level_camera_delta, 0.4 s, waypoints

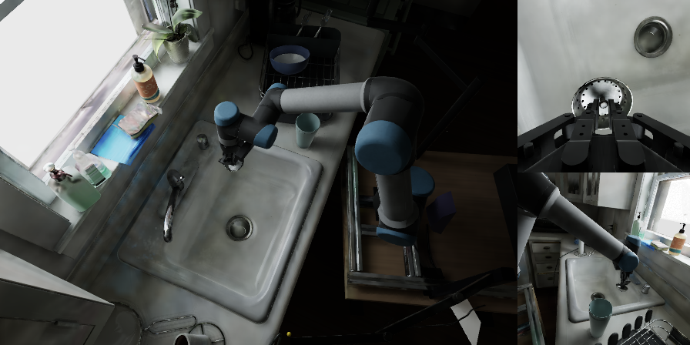R -95 1088 604, 0 100 0, -56 0 -83, 12. Camera 1142, 0 89 45, 100 0 0

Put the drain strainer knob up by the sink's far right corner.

R494431561500500500488
